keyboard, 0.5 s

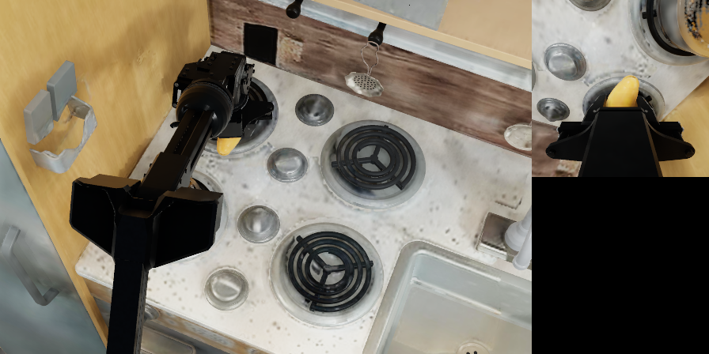R -42 814 563, 0 97 24, -100 1 -4, 32. Camera 864, 0 86 52, 100 0 0

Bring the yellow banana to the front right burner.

> d60 f1 s104 e5 x32
